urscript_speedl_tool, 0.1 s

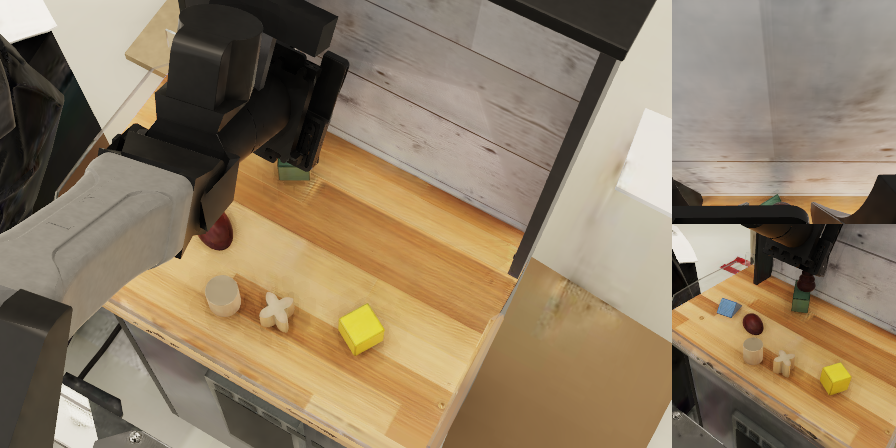R -35 766 461, 42 54 73, 87 0 -50, 54. Camera 841, 0 91 41, 100 0 0

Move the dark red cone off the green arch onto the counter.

speedl(in_tool([-0.050, 0.001, 0.032, 0.00, -0.12, 0.00]), a=5)
rq_move(72)
